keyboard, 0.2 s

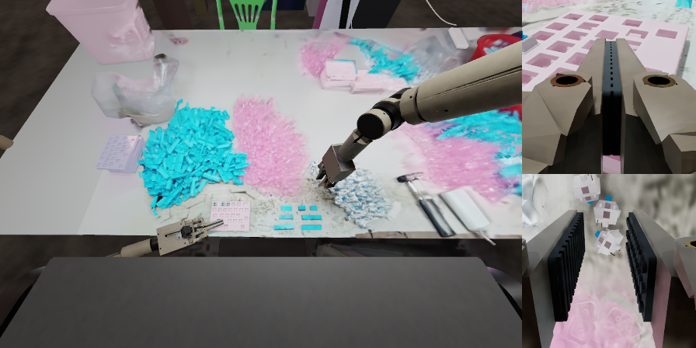R 210 587 237, -2 100 3, 16 3 -99, 20. L -146 616 97, 91 20 36, 37 0 -93, 0. Base. Head 0 66. Camera 640, -1 91 41, 100 1 0

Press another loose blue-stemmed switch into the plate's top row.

R> d4 f3 s3 k1 e6 l1
